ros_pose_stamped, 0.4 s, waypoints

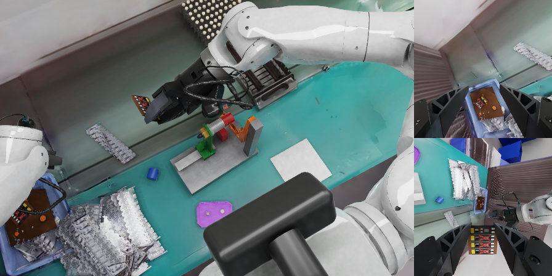R 390 11 297, -1 82 -57, -6 56 82, 42. L 483 301 183, 41 15 -90, -44 -83 -34, 69. Camera 37 84 1071, 31 -17 -93, -48 -88 0
right_pose: {position: {x: 0.3904, y: 0.0110, z: 0.2971}, orientation: {x: -0.026, y: 0.884, z: 0.466, w: 0.011}}
right_gripper: {position: 0.0424}
left_pose: {position: {x: 0.4829, y: 0.3010, z: 0.1826}, orientation: {x: -0.941, y: 0.257, z: -0.180, w: 0.129}}
left_gripper: {position: 0.0686}

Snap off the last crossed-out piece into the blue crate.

right_pose: {position: {x: 0.3892, y: 0.0133, z: 0.3019}, orientation: {x: -0.349, y: 0.841, z: 0.384, w: 0.150}}
right_gripper: {position: 0.0299}
left_pose: {position: {x: 0.4808, y: 0.2555, z: 0.2405}, orientation: {x: -0.845, y: 0.484, z: -0.184, w: 0.136}}
left_gripper: {position: 0.0699}
